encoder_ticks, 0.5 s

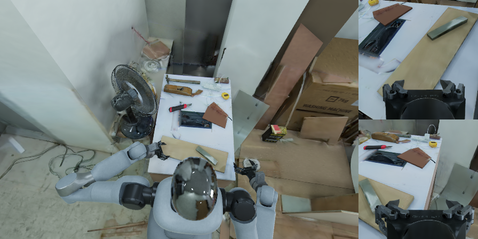R joints -122 72 72 135 21 -32 -37, 300 -345 130, 78 22 -58, 27 -96 0, 102. L joints 81 -17 -16 -134 -34 41 21, 334 137 101, 36 -51 -78, -90 -42 -14, 81. Camera -104 45 1343, 48 3 -88, 9 -100 2
665,2867,2867,3579,2286,1686,1625,102,2971,1854,1866,529,1662,2518,2290,81

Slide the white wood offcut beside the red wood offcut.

665,2867,2867,3579,2286,1686,1625,102,2043,1577,2768,749,1644,2522,2461,70
